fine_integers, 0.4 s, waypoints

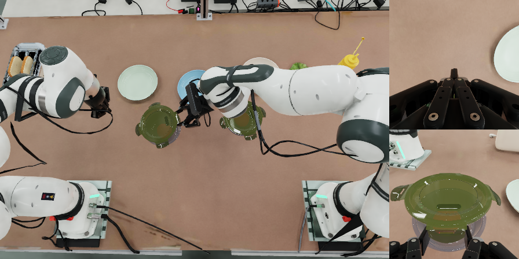R 324 116 121, -19 77 -60, 97 23 -1, 54. L 330 383 210, 0 -1 -100, 98 -19 0, 0. Camera -31 20 1041, 32 3 -95, 0 -100 -3
32369,11632,12062,-14416,-18172,-7096,5365,32975,38334,20971,24192,19947,-27,34

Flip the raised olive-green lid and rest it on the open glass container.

32311,11452,10620,-14457,-18215,-7041,1379,32975,38335,20971,24187,19940,-37,43
